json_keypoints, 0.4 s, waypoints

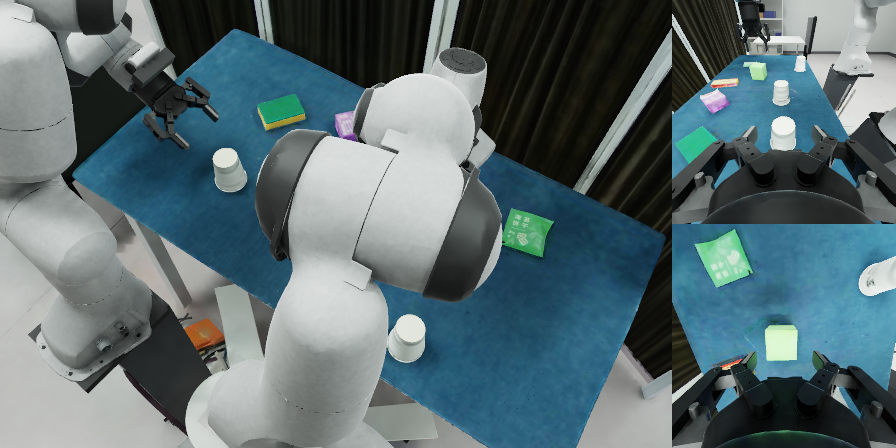R 531 -102 135, -2 1 -100, -100 4 2, 85. L 360 350 129, 6 -85 -52, -100 -8 1, 85. Camera -84 -366 1062, 41 33 -85, 62 -78 0
{"right": {"points": [532.8, -104.1, 254.8, 583.1, -104.8, 133.8, 478.2, -100.1, 135.8]}, "left": {"points": [352.7, 452.1, 191.6, 307.9, 345.7, 129.8, 412.4, 354.1, 128.5]}}

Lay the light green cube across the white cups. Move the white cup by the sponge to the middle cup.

{"right": {"points": [536.9, -99.7, 235.9, 588.7, -102.0, 115.6, 483.8, -96.7, 116.2]}, "left": {"points": [355.2, 444.0, 177.0, 310.9, 336.0, 117.5, 415.5, 344.4, 117.0]}}
